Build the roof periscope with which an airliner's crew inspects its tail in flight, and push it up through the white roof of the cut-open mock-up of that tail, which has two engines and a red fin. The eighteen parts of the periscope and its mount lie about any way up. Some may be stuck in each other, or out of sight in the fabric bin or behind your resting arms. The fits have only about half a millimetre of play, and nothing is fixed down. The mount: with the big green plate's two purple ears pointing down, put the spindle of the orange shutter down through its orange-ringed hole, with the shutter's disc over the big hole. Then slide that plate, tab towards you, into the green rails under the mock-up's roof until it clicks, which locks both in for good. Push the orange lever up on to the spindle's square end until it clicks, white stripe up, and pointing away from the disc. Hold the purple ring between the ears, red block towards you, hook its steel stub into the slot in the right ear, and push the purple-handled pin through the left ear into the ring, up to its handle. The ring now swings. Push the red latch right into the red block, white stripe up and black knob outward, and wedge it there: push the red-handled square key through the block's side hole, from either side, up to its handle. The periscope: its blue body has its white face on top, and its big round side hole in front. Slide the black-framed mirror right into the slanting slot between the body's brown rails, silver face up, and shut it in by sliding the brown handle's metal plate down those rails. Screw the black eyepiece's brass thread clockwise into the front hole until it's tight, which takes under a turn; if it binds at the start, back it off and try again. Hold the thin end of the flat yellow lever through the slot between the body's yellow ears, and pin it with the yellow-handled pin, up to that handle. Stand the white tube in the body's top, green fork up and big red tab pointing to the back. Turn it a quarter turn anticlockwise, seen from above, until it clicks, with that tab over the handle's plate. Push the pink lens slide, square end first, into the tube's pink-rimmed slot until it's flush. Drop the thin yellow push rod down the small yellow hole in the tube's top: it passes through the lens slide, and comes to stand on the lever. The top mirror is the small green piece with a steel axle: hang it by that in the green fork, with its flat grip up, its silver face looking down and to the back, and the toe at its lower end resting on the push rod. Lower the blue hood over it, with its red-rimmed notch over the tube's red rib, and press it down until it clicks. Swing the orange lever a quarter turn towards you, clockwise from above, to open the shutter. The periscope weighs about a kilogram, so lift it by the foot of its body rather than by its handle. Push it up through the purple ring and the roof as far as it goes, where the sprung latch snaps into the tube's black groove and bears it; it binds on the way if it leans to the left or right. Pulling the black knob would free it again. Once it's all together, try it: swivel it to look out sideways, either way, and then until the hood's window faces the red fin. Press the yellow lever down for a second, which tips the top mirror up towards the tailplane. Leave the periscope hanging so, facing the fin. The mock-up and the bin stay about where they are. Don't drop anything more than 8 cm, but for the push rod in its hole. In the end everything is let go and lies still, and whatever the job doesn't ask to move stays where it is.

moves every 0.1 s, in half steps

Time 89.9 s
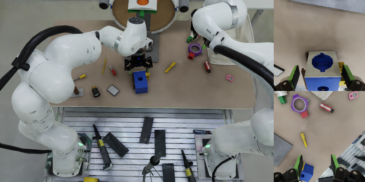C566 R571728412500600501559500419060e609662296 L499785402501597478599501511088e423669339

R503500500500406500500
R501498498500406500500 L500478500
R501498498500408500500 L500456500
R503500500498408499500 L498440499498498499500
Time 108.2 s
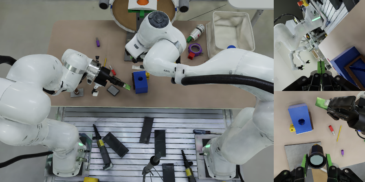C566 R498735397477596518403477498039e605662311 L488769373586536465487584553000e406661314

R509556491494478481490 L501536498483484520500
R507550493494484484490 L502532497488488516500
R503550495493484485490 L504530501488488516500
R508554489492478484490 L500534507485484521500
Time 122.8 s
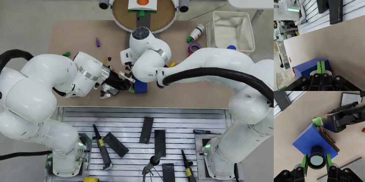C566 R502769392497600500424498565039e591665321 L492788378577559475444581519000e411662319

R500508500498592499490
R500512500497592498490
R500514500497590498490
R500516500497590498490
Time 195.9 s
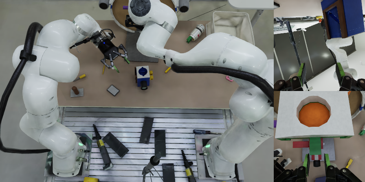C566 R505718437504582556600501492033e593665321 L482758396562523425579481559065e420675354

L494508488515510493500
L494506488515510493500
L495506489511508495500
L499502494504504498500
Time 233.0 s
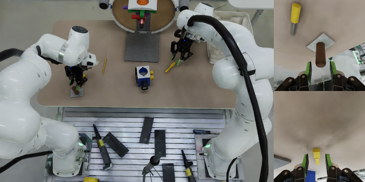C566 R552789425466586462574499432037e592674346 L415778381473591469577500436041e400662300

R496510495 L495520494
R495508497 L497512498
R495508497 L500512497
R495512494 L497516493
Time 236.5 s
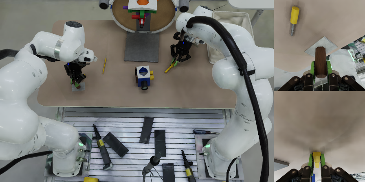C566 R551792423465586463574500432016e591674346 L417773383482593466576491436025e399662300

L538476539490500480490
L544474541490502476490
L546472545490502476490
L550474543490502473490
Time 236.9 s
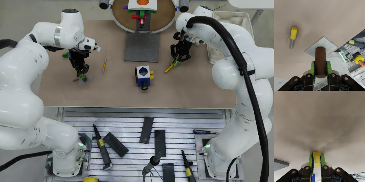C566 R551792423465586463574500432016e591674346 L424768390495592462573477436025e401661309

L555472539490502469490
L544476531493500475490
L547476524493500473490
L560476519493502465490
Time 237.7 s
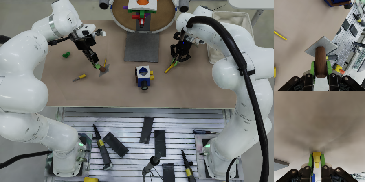C566 R551792423465586463574500432016e592674345 L449758397541579454550439438025e402662319

R498472499 L559482476502496460490
R497442498500502500490 L561482477505494459490
R485428480502516501490 L558488480503494461490
R475440463503528502490 L555490485504494463490
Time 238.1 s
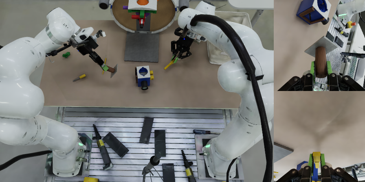C566 R549781421462586466568501427016e595670339 L461754393563565457533428438025e400661315

R479472463506522502490 L539494493505496476490
R484468467506522502490 L537496497505494479490
R489456467503528502490 L544492500506492475490
R488452462505526503490 L543496499506492475490
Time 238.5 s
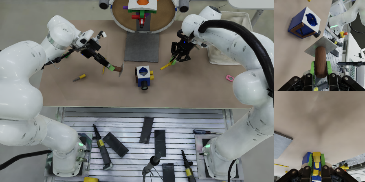C566 R545773414455586476554505416016e603665326 L469753393575555463523426437025e399661314

R492448463505524503490 L539502503506492477490
R496450468503524502490 L541498507509492477490
R497442463505524503490 L545500510510490475490
R481450454506530502490 L552506513511488471490
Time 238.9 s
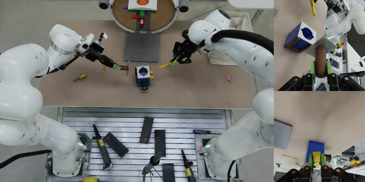C566 R544763408449585485540508409016e613662312 L476753393584545469515427434025e399661314

R471468455506534502490 L554504517511486471490
R472486467504524501490 L541508512508490479490
R475500480503516502490 L520510507504496491490
R474510491502514501490 L508510506502498494490
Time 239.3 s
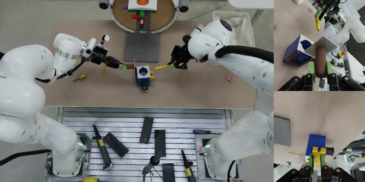C566 R539759401446584497523511403016e620663300 L484755395591534477509429430025e401661317

R469514488504512501490 L507514505
R475508487504510501490 L508512503
R484502491502508501490 L506508502502498497490
R486502495502506501490 L505506503
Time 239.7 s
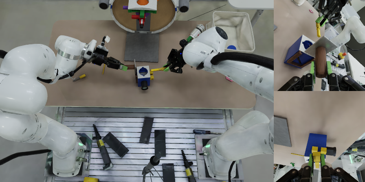C566 R534762398446584502515513402016e620663298 L485757396592532478508429430025e402662320

R485504497502506501490 L506508502
R486504495502506501490 L505506503
R487504494500506500490 L505506503500500497490
R486500495502506501490 L505506503
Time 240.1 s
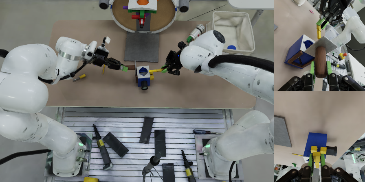C566 R532763397446584505512513402016e620663298 L486758396592531479508430429025e402662321

R492498497 L503504502
R497498500 L502498504
L502496501
hold
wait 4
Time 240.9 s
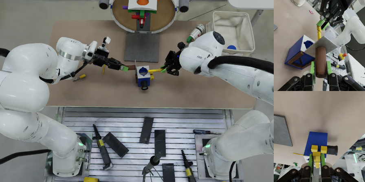C566 R531762397445584506510514401016e620663298 L486759396593531478507429430025e403662322

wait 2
L503504500500500497490
L507506497
L504512498
L503512500501500498490
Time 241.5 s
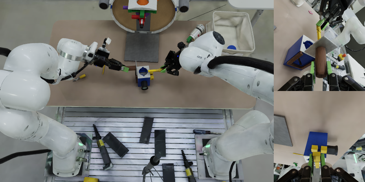C566 R531762397445584506510514401016e620663298 L487760396593529478506429430025e404662323

L502508501
L500506500
hold
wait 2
L500504500500498497490
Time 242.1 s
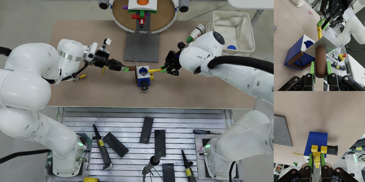C566 R531762397445584506510514401016e620663298 L487760396593528479506429430025e404662323

L502508501
L500512500
L502510501
L502510501
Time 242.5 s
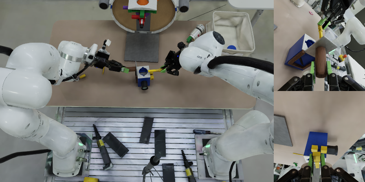C566 R531762397445584506510514401016e620663298 L487762396594527479505429430025e405662325

L502516501
L499518502
L499516502
L500514503
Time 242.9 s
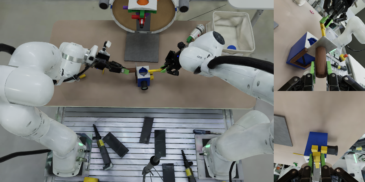C566 R531762397445584506510514401016e620663298 L487765396594528479505429430025e406663327

L502516501
L502516501
L502512501
L500512503
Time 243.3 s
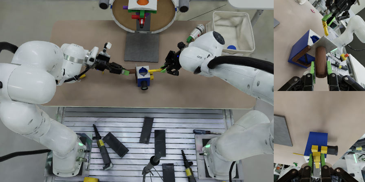C566 R531762397445584506510514401016e620663298 L487768396594528479505429430025e407663329

L500514503
L500516503
L502514501
L500514500
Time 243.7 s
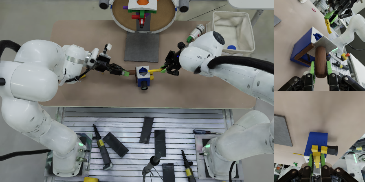C566 R531762397445584506510514401016e620663298 L487771396594528479505429430025e408664332

L500514500
L500516503
L500516503
L500514503
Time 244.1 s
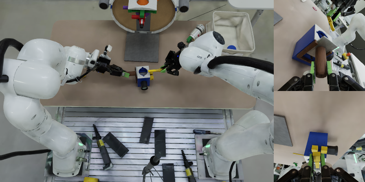C566 R531762397445584506510514401016e620663298 L487774396594528479505429430025e409665334

L502514501
L502514501
L502518501
L502522501
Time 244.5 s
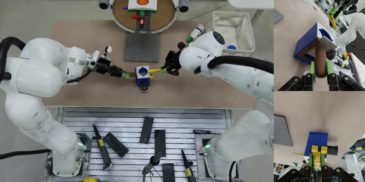C566 R531762397445584506510514401016e620663298 L487777396594527479505429430025e410665336

L500518503
L499518502
L500516500
L502510501
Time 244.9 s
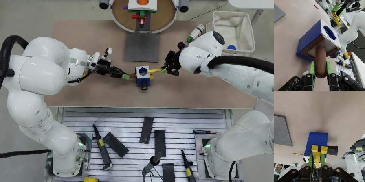C566 R531762397445584506510514401016e620663298 L487779396594527479505429430025e411666338

L502504501
L502504501
L502504501
L502504501
L502504501
L500500500
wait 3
R513510499500502497490
R522518501501504496490
R524520500501504496490
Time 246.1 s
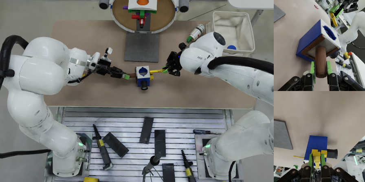C566 R534765397447585507509513401016e619663297 L487779396594527479505429430025e411666338

R512516501
R504514498
R500516500
R499516502
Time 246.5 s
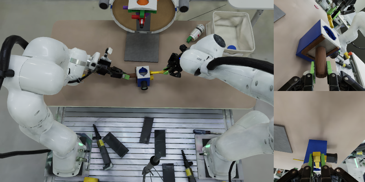C566 R535768397448585507508513401016e619663298 L487779396594528479505429430025e411666338

R497514500
R500514500
R498510499
R499506502
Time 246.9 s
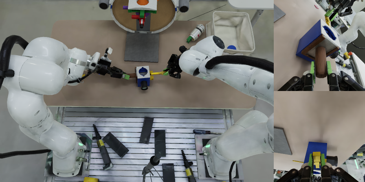C566 R535770397448585507508513401016e618663300 L487779396594528479505429430025e411666338

hold
hold
hold
hold
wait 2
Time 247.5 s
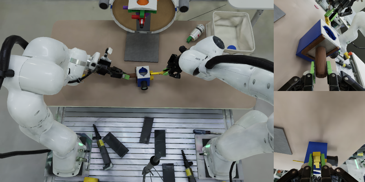C566 R535770398448585507508514401016e618663300 L487779396594528479505429430025e411666338

hold
R498504499
R498508499
R500508497
R501506498
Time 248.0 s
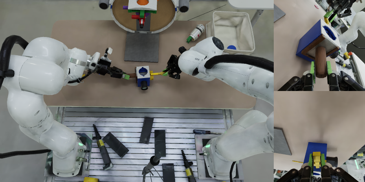C566 R534772397448585507508514401016e618663301 L487779396594528479505429430025e411666338

R501504498498500499490
R500502497496500499490
R500504497488500499490
R501508498484500498490
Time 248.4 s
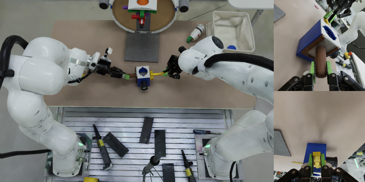C566 R534772397448585504508509401016e617662302 L487779396594528479505429430025e411666338

R502510501481498496490
R502510501482498497490
R502504501490498497490
hold
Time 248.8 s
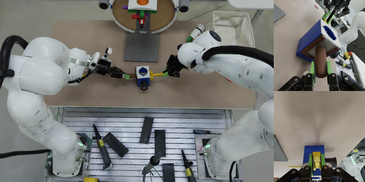C566 R534774397449586495509499400016e614662306 L487779396594528479505429430025e411666338

hold
hold
R494498498
R490500497
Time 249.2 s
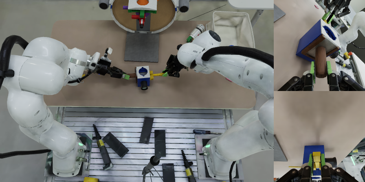C566 R534774397449586495509500400016e614662306 L487779396594528479505429430025e411666338

R488500499
R488502499
R484502498
R486500500
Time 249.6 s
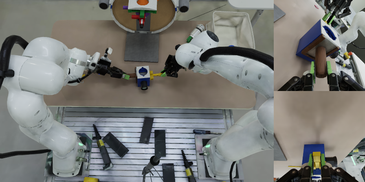C566 R532774397449586495509500400016e613662307 L487779396594528479505429430025e411666338

R486500500
R486500500
R487502498
R486502500
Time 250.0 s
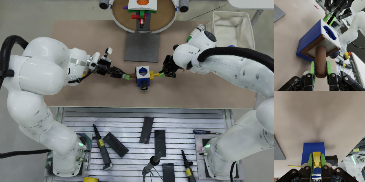C566 R529774397449586495509500400016e612662308 L487779396594528479505429430025e411666338

R486500500
R486500500
R487500498
R487502498
